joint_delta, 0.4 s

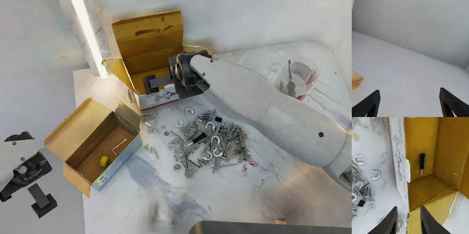R joints -47 -18 63 97 53 -44 86, 567 102 171, 34 12 -93, 88 31 36, 27. L joints -8 106 -26 -135 -29 7 75, 286 460 195, -2 42 -91, -68 66 32, 69. Camera 155 96 966, 36 2 -93, 6 -100 0

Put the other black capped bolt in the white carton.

R520497495505509520503501 L500500500500500500500501
